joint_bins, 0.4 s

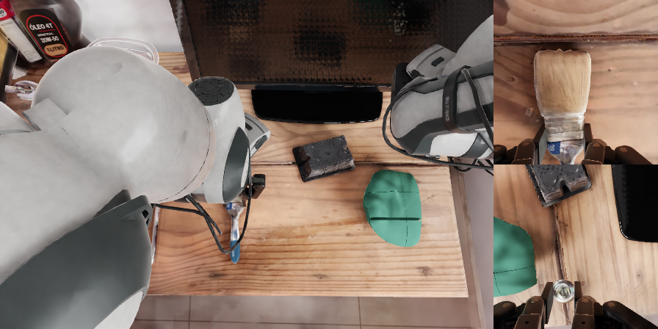R joints -21 23 6 -141 -10 163 -88, 460 -386 115, -1 -1 -100, 99 -13 0, 24. L joints -44 42 4 -125 -37 155 -5, 358 -29 16, -22 -8 -97, -1 -100 8, 39. Camera 153 -60 884, 31 1 -95, 1 -100 0

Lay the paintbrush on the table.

128 128 128 128 128 128 128 0 130 128 127 128 128 128 130 155
